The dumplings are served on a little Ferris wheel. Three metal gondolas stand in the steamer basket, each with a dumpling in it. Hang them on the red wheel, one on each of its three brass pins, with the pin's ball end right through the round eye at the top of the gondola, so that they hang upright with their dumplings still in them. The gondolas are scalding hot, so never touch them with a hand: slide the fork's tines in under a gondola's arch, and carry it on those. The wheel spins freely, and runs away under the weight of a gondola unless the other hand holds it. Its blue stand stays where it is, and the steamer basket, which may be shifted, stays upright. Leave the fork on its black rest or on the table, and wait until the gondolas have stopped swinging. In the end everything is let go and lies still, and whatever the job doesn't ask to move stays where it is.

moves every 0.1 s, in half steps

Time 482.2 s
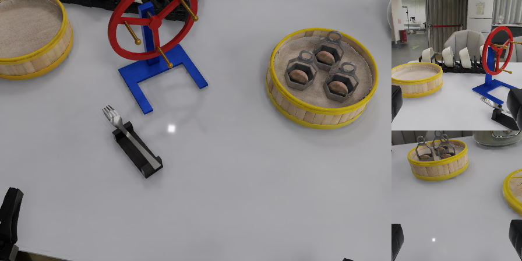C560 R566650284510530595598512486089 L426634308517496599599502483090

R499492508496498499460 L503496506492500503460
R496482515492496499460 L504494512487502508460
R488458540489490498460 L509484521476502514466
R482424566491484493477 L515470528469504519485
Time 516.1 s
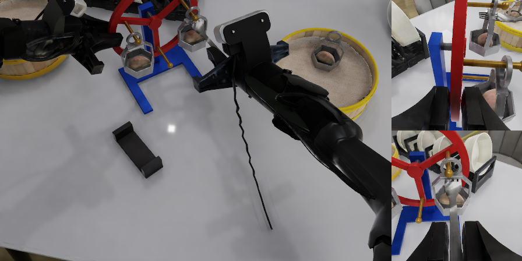C560 R510638373457541581588500547010 L465643384573547550555503417008

R495530497
R504524475
R513518457
R529516443501502504491
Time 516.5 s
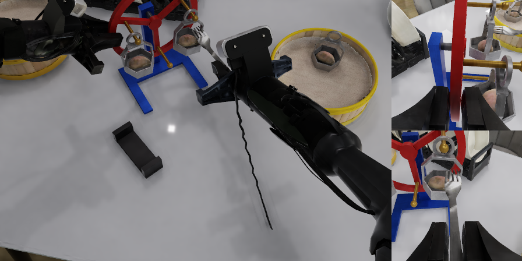C560 R513645369461545580590499544010 L465643384573547550555503417008

R541506437505510505491
R556508457507524507491
R566512479507536505491
R572514497507542505491
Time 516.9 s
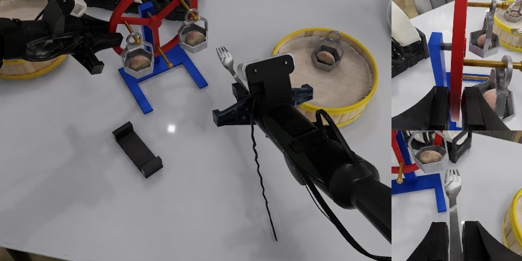C560 R522648361472547583595503531010 L465643384573547550555503417008

R578514506509546503491
R582512509510548498491
R591512510510552496491
R599518509507554493491
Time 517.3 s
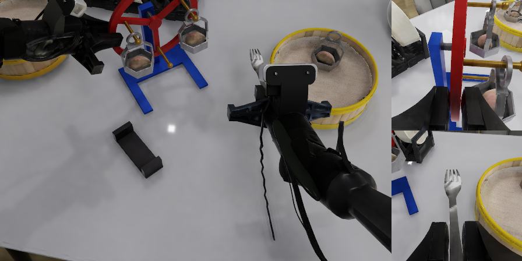C560 R531650361488547587599507510010 L465643384573547550555503417008

R602526506505554491491
R602534504500554488491
R601538500498554486491
R594538507498546486491
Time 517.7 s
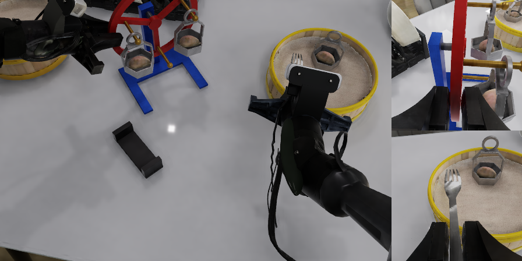C560 R545654361514548587598508480010 L465643384573547550555503417008

R588536516498540486491
R563530524500526486491
R551524526499514484491
R535514519501506484491
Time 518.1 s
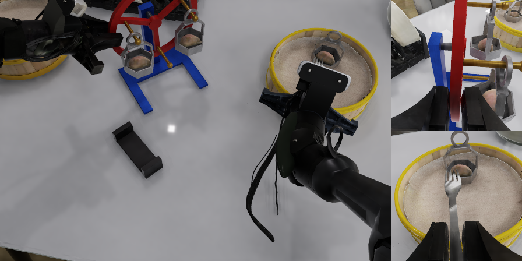C560 R553659364528549583593508464010 L465643384573547550555503417008

R528508510501502484491
R523504504502502486491
R521502505502500486491
R521502505502500486491
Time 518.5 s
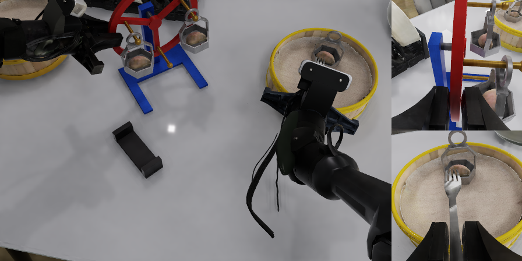C560 R554659365528549582593507464010 L465643384573547550555503417008

R521502503501500484491
R516502501502500488491
R510500500501502492491
R508502499
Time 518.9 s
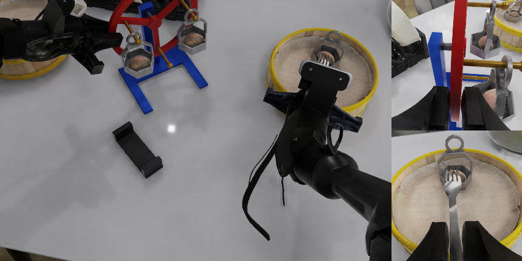C560 R556659366531547583593502464010 L465643384573547550555503417008

R504504497
R502502498
hold
hold
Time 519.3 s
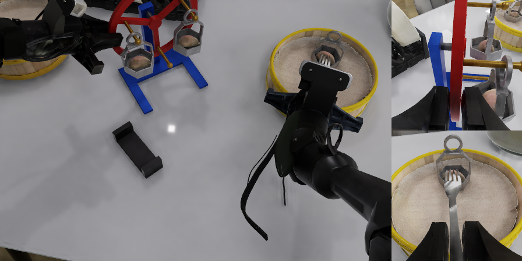C560 R556659366531546583593502464010 L465643384573547550555503417008

hold
hold
hold
hold
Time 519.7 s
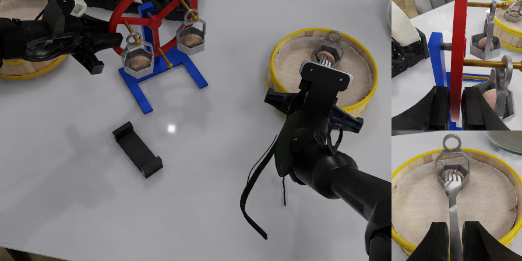C560 R556659365532547583593502463010 L465643384573547550555503417008

hold
hold
hold
hold
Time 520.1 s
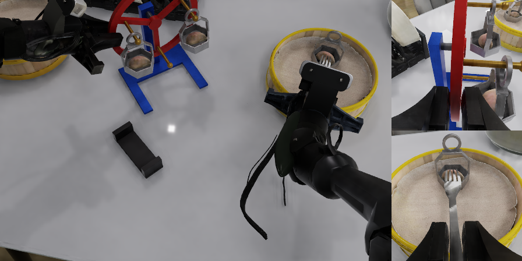C560 R556659365532547583593502463010 L465643384573547550555503417008

hold
hold
hold
hold
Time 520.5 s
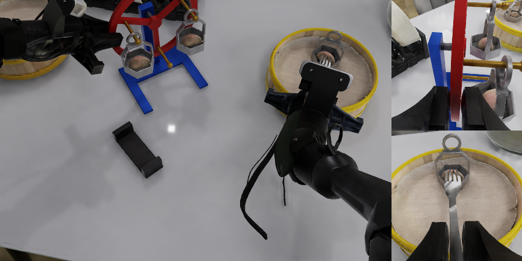C560 R556659365532547583593502463010 L465643384573547550555503417008

hold
hold
hold
hold
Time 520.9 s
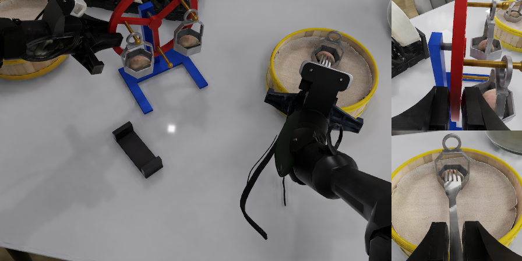C560 R556659365532547582593502463010 L465643384573547550555503417008

hold
hold
hold
hold
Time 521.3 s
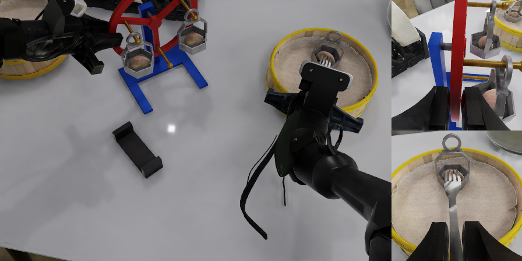C560 R556659365532547582593502463010 L465643384573547550555503417008

hold
hold
hold
hold
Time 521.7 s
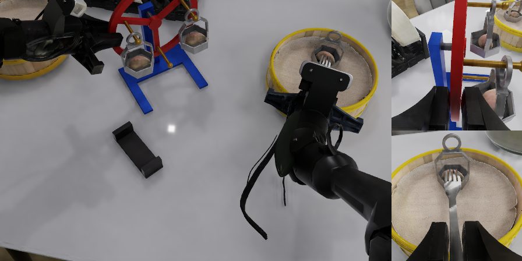C560 R556659365532547582593502463010 L465643384573547550555503417008

hold
hold
R503500508
R508502515
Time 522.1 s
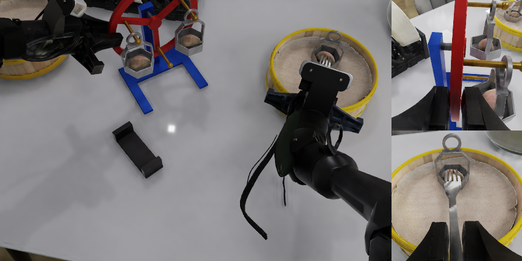C560 R556659365532547582593501463010 L465643384573547550555503417008

R516500534
R523498553500502500491
R524492561
R522490561
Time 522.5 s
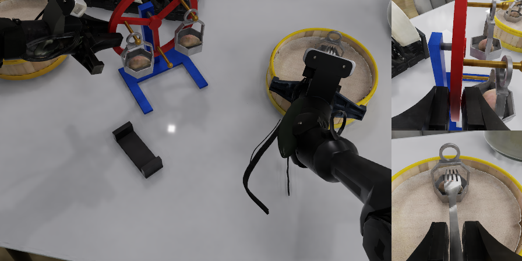C560 R560659373534546582592500462010 L465643384573547550555503417008

R513478541
R505466521
R499446508502496502491
R495428507507496503491
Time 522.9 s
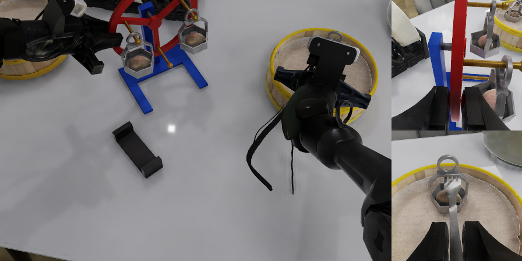C560 R562657376535548581592498461010 L465643384573547550555503417008

R493404505511494502491
R488390504512494502491
R454404493510478500491
R418424481508462501491
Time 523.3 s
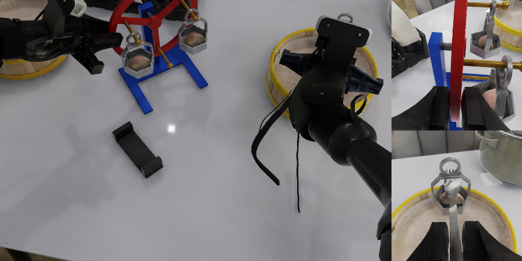C560 R561644374534544583593499463010 L465643384573547550555503417008

R388452471504450501491
R369472464500442502491
R367488465500442502491
R372496462501442504491
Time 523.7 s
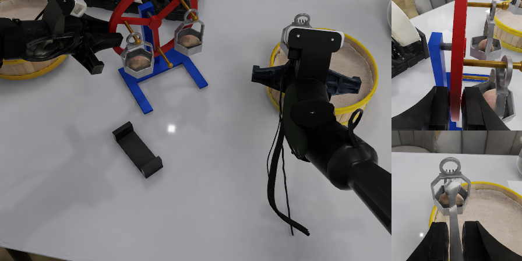C560 R543641368511544589599497489010 L465643384573547550555503417008

R379508463499444504491
R385518462499446504491
R395528464499452504491
R405536465497456505491
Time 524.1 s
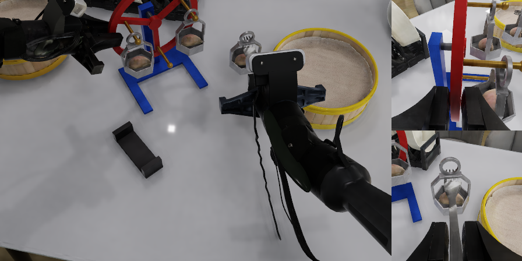C560 R526645362485545588598498518010 L465643384573547550555503417008

R414538467499458504491
R421544472499462504491
R426546477499466504491
R428540483501472506491
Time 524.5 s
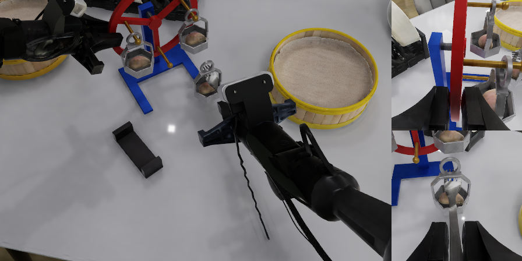C560 R513655356466550580592498540010 L465643384573547550555503417008

R435528496506480509491
R440520506506488511491
R453508512506496511491
R464496518508500511491
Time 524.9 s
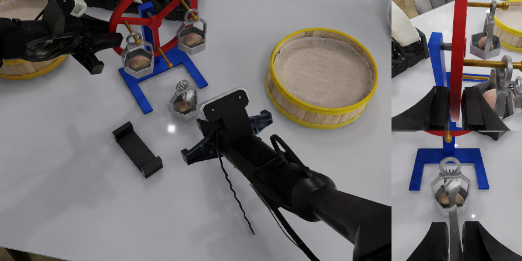C560 R505663353459552575587498549010 L465643384573547550555503417008

R479482522510504511491
R489474522510506511491
R497472519508506511491
R497472517508506511491
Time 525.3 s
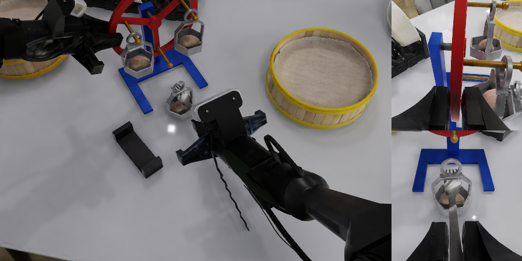C560 R503664354458551575587498549010 L465643384573547550555503417008

R497472517508506511491
R497472517508506511491
R498476514506504509491
R500484510505502505491
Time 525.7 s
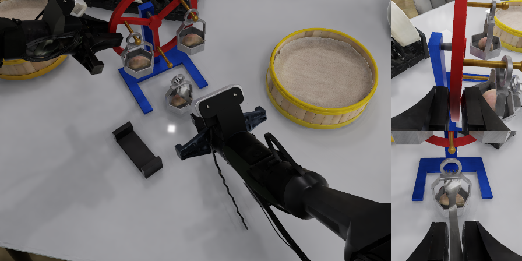C560 R503661356458548577588500548010 L465643384573547550555503417008

R499492504
hold
hold
hold
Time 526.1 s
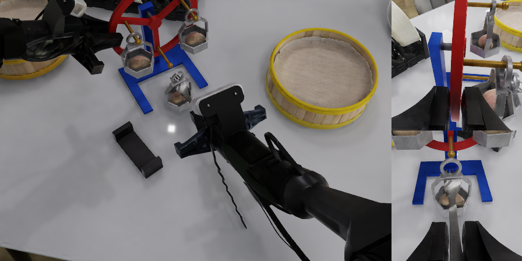C560 R503661356458547578588500548010 L465643384573547550555503417008

hold
hold
hold
hold
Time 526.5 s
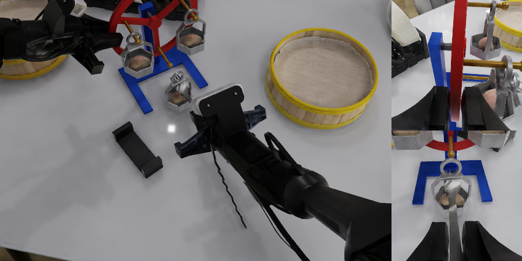C560 R503661356458547578588500548010 L465643384573547550555503417008

hold
hold
hold
hold
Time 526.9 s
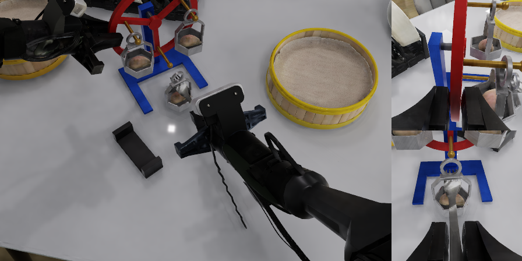C560 R503661356458546578588500548010 L465643384573547550555503417008

hold
hold
hold
hold
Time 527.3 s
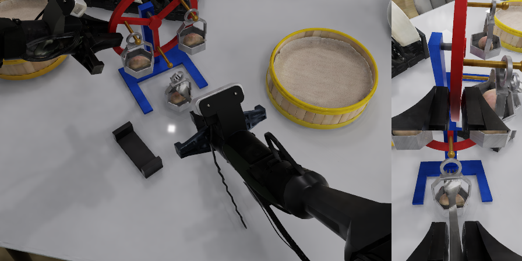C560 R503661356458546578588500548010 L465643384573547550555503417008

hold
hold
hold
hold
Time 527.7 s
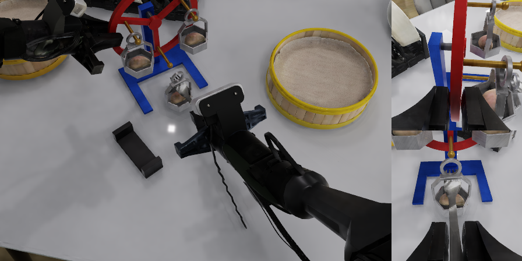C560 R503661356458546578588500548010 L465643384573547550555503417008

hold
hold
hold
hold
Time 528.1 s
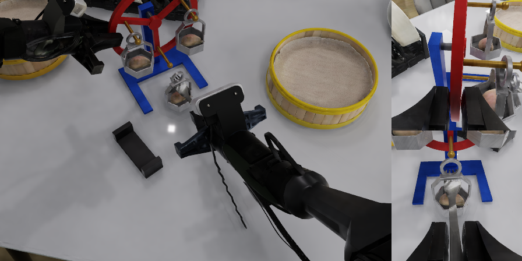C560 R503661356458546578588500548010 L465643384573547550555503417008

hold
hold
hold
hold
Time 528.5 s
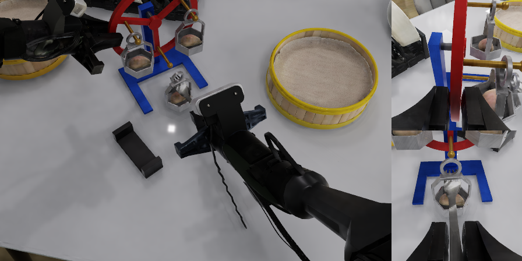C560 R503661356458546578588500548010 L465643384573547550555503417008

hold
hold
R494502513
R490504526
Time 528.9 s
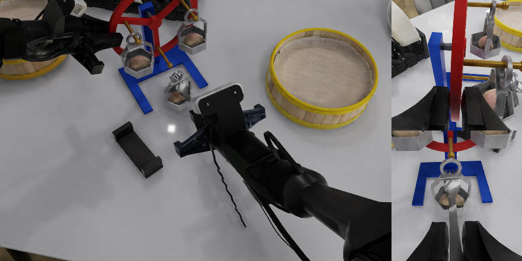C560 R502660357458546578588500548010 L465643384573547550555503417008

R487502530
R486502527
R492504513
R497506505
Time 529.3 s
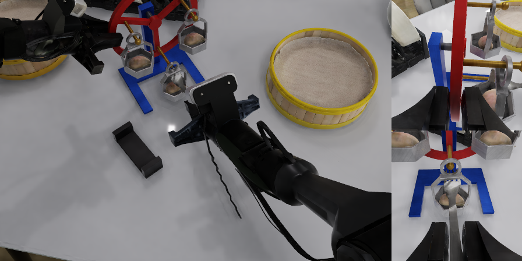C560 R500660361458545579588500548010 L465643384573547550555503417008

R500506498
R500504498
hold
hold
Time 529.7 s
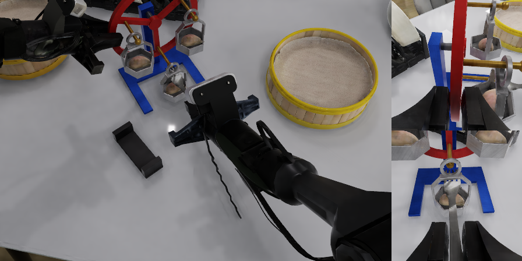C560 R500661361458546578588500547010 L465643384573547550555503417008

hold
hold
hold
hold
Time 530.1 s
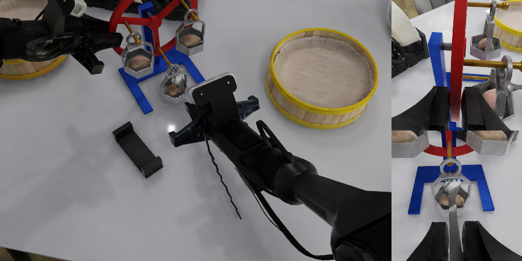C560 R500661361458547578588500547010 L465643384573547550555503417008

hold
hold
hold
hold
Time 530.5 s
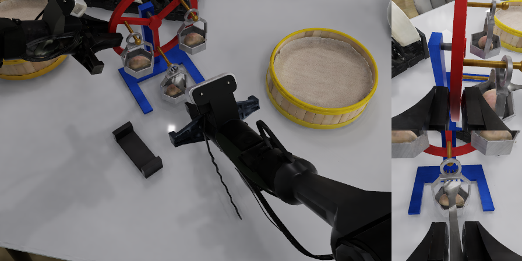C560 R500661361458547578588500547010 L465643384573547550555503417008

hold
hold
hold
hold
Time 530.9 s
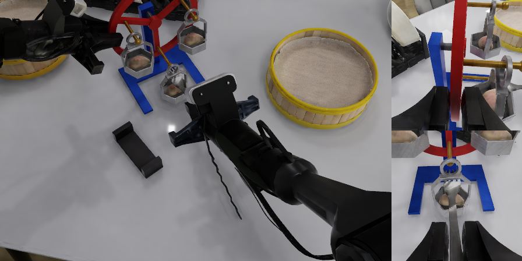C560 R500661361458547578588500547010 L465643384573547550555503417008

hold
hold
hold
hold
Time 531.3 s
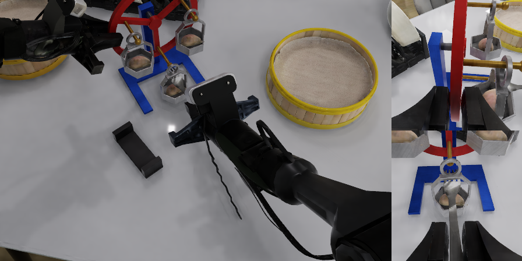C560 R500661361458547578588500547010 L465643384573547550555503417008

hold
hold
hold
hold
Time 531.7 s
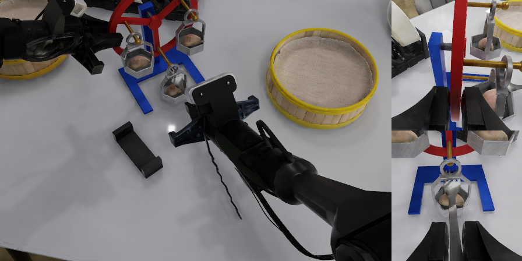C560 R500661361458547578588500547010 L465643384573547550555503417008

hold
hold
hold
hold
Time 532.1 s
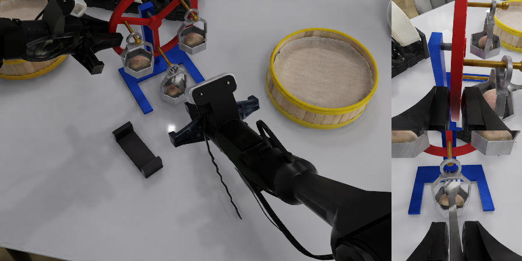C560 R500661361458547578588500547010 L465643384573547550555503417008

hold
R497500505
R495500509
R494500511
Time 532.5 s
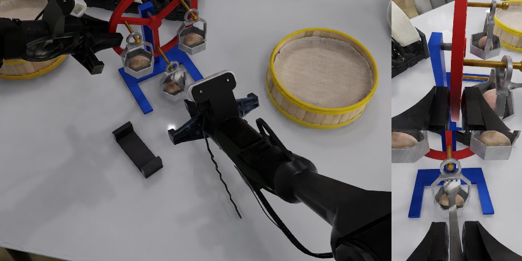C560 R500660362458546578588500547010 L465643384573547550555503417008

R492504511
R492510513
R490508516
R494508511
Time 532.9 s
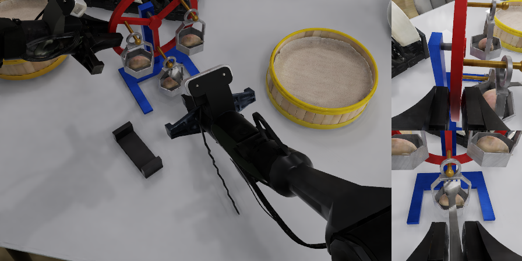C560 R499660364458546578588500547010 L465643384573547550555503417008

R495508505
R498510500
R498508498
R500508498
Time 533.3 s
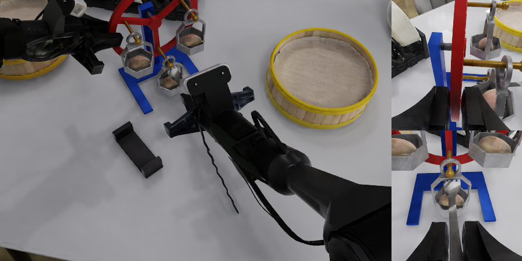C560 R498660365458546578588500548010 L465643384573547550555503417008

R500508498
R500506500
R500504500
hold
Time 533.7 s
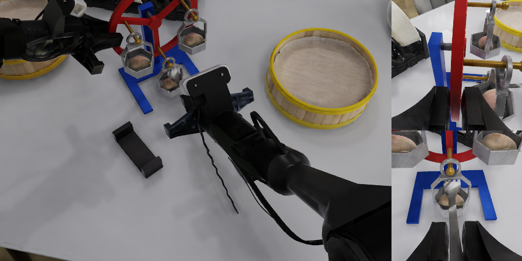C560 R498661365458547578588500548010 L465643384573547550555503417008

hold
hold
hold
hold
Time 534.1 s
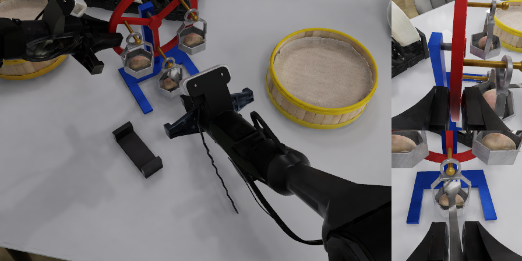C560 R498661365458547578588500548010 L465643384573547550555503417008

hold
hold
hold
hold
hold
